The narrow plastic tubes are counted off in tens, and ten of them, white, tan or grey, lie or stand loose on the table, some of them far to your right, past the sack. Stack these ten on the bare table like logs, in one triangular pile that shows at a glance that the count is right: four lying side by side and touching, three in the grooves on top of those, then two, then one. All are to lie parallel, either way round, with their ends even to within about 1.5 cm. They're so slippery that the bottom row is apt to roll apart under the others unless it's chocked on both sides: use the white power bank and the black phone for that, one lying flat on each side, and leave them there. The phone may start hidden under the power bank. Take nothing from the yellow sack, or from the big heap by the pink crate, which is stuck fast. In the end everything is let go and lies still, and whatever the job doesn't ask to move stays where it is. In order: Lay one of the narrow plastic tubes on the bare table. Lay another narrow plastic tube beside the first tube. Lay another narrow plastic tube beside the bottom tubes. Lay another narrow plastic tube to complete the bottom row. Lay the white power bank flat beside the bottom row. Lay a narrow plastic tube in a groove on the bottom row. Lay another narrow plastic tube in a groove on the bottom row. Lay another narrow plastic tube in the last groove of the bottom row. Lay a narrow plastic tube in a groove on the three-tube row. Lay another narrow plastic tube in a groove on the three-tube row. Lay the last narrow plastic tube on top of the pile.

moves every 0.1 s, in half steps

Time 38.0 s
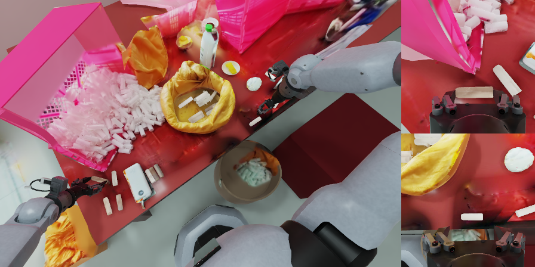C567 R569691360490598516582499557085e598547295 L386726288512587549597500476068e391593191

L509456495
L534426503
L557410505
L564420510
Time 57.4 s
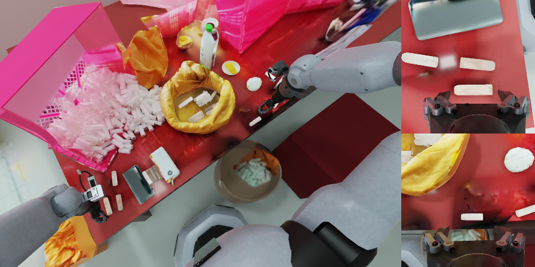C567 R569691360490598516582499557085e598547295 L400725259499600501546501411089e405569216

L504522502
L501510503501500498470
L504504502501500498470
L501500503500500500479
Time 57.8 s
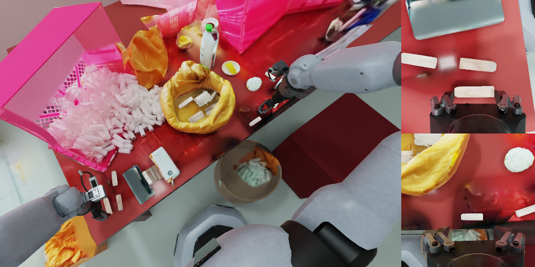C567 R569691360490598516582499557085e598547295 L400727260500600501546501411071e405571217

L502502501500500500489
L502502501500500500489
L502502501500500500489
L504486502
L505472504
L515446511
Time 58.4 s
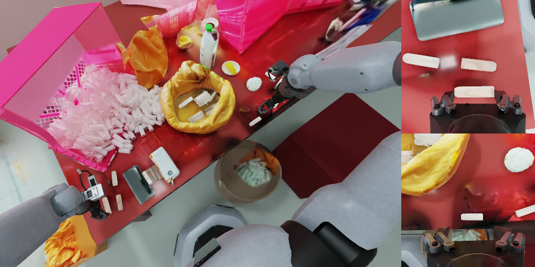C567 R569691360490598516582499557085e598547295 L400723260499600501546501411071e406568216

L525430518
L527440522
L525460518
L516482508
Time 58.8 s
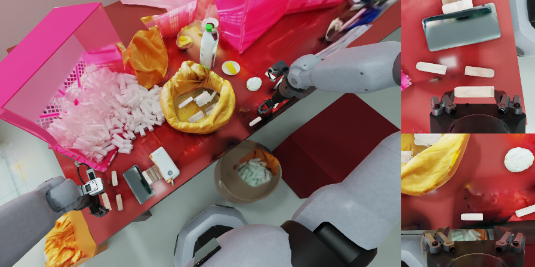C567 R569691360490598516582499557085e598547295 L404713263499600501546501411071e409561215

L507494503
L503500499
L503500499
L503500499
L503500499
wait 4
L517500515504500497490e502502505
L561504553510494489490e505510522
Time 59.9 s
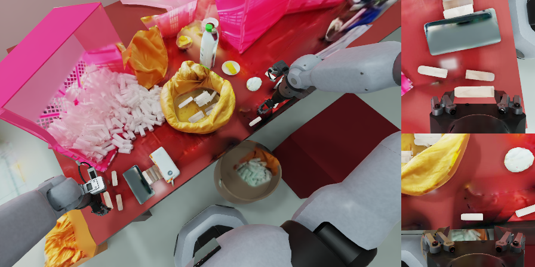C567 R569691360490598516582499557085e598547295 L408713266502600503547502412071e410561216

L613508598517486479490e511520543
L649508621518484471490e514528555
L656502620518482471490e516532556
L638498601515484474490e514530546
